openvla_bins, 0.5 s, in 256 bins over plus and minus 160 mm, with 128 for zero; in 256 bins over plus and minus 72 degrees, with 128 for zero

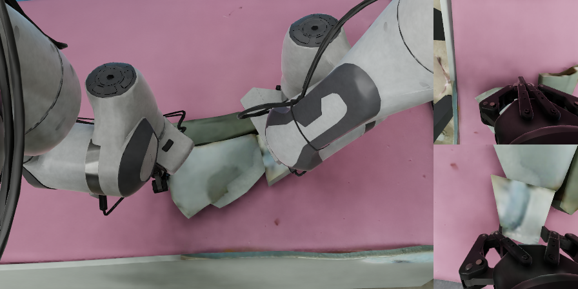R 169 -3 920, 10 45 89, -40 -80 45, 77. L -103 64 910, 11 44 89, -18 -87 46, 0. Camera 847, -10 -45 -89

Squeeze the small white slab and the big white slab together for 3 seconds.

137 126 127 129 129 128 255 110 129 120 128 128 128 1
